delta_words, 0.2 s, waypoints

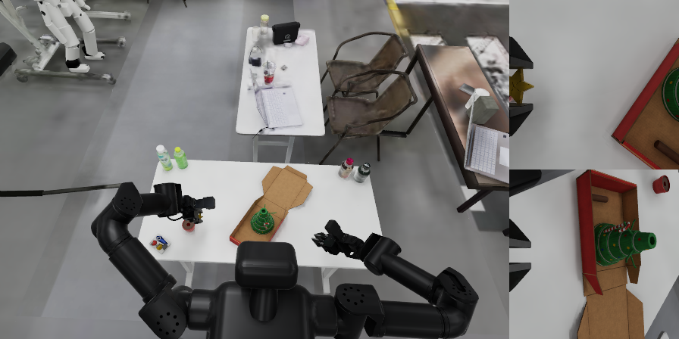R 288 1219 436, -56 71 43, 60 0 80, 15. L -236 1239 546, 24 96 14, 9 12 -99, 36. Camera 1376, 1 84 55, 100 -1 0

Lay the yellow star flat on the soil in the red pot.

R right 0 open 1 L left 15 down 11 near 1 tipnear 2 cw 2 tipleft 4 close 10
